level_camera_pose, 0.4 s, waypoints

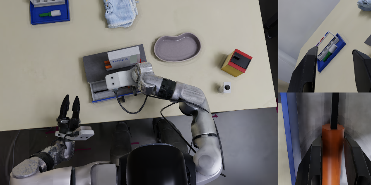R -23 900 167, -24 97 -5, -21 0 98, 18. L -215 785 99, 12 -8 99, 58 82 0, 33. Camera 921, 0 99 15, 100 0 0
R494725292476597495479500598018 L446696275512492599558582500033

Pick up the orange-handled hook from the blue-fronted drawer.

R496705291460591510499489599000
